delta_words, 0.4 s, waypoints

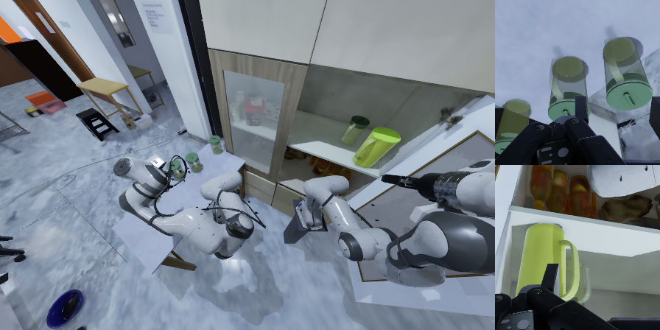R 521 443 280, 18 76 62, -96 0 28, 89. L -481 703 492, -9 87 49, -99 -2 -14, 52. Camera 1104, -1 78 63, 100 1 0

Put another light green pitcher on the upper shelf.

R right 0 tipaway 0 L left 169 down 86 near 55 tipaway 7 ccw 14 tipleft 1 close 1
